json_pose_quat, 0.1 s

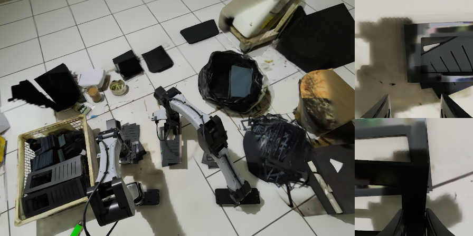R 360 66 74, -1 -1 -100, 100 6 -1, 21. L 172 281 91, -1 -1 -100, 100 4 -1, 46. Camera -85 28 963, 47 1 -88, -1 -100 -2
{"right": {"position": [0.360, 0.066, 0.074], "rotation": [0.001, -0.684, -0.730, 0.005], "gripper": 0.021}, "left": {"position": [0.172, 0.281, 0.091], "rotation": [0.001, -0.692, -0.722, 0.008], "gripper": 0.046}}

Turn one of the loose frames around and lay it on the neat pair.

{"right": {"position": [0.358, 0.073, 0.075], "rotation": [0.000, -0.678, -0.735, 0.002], "gripper": 0.007}, "left": {"gripper": 0.045}}
